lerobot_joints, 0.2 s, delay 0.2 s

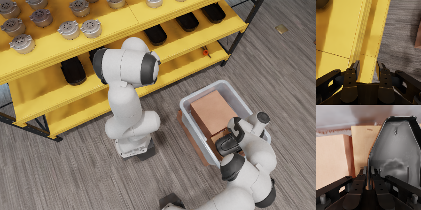R joints 14 61 10 -83 -15 147 -12, 659 23 -92, 6 3 -100, -4 -100 -4, 5. L joints 75 7 -22 -159 -21 190 19, 254 643 85, 22 32 -92, 21 -94 -28, 32. Camera 4 -4 1167, 16 33 -93, 90 -44 0
{"right_j1.pos": 14.2, "right_j2.pos": 61.3, "right_j3.pos": 9.6, "right_j4.pos": -83.2, "right_j5.pos": -15.0, "right_j6.pos": 147.4, "right_j7.pos": -11.6, "right_grip.pos": 6, "left_j1.pos": 75.2, "left_j2.pos": 7.2, "left_j3.pos": -22.4, "left_j4.pos": -159.3, "left_j5.pos": -21.1, "left_j6.pos": 189.8, "left_j7.pos": 19.5, "left_grip.pos": 38}

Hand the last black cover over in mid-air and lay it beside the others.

{"right_j1.pos": 17.1, "right_j2.pos": 54.4, "right_j3.pos": 9.2, "right_j4.pos": -88.2, "right_j5.pos": -13.1, "right_j6.pos": 144.4, "right_j7.pos": -2.6, "right_grip.pos": 0, "left_j1.pos": 64.5, "left_j2.pos": 6.9, "left_j3.pos": -17.1, "left_j4.pos": -157.0, "left_j5.pos": -21.2, "left_j6.pos": 184.4, "left_j7.pos": 21.9, "left_grip.pos": 38}
